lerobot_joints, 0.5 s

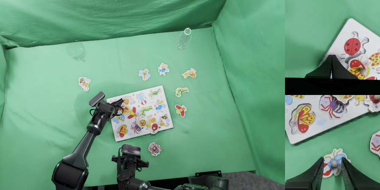R joints 77 119 -75 -31 56 111, 171 51 33, 41 -10 -91, -27 -96 -1, 27. L joints -25 119 -81 3 56 -66, 372 134 20, 0 -2 -100, 60 -80 2, 0. Camera 251 -7 1037, 19 -2 -98, -10 -100 0
{"right_j1.pos": 76.6, "right_j2.pos": 118.6, "right_j3.pos": -75.5, "right_j4.pos": -30.9, "right_j5.pos": 55.9, "right_j6.pos": 111.0, "right_grip.pos": 27, "left_j1.pos": -25.3, "left_j2.pos": 119.3, "left_j3.pos": -81.5, "left_j4.pos": 3.4, "left_j5.pos": 56.2, "left_j6.pos": -66.3, "left_grip.pos": 0}

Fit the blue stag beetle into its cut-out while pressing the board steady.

{"right_j1.pos": 76.7, "right_j2.pos": 120.7, "right_j3.pos": -73.7, "right_j4.pos": -32.2, "right_j5.pos": 53.0, "right_j6.pos": 113.3, "right_grip.pos": 0, "left_j1.pos": -25.1, "left_j2.pos": 120.3, "left_j3.pos": -81.2, "left_j4.pos": 4.0, "left_j5.pos": 55.8, "left_j6.pos": -65.8, "left_grip.pos": 0}
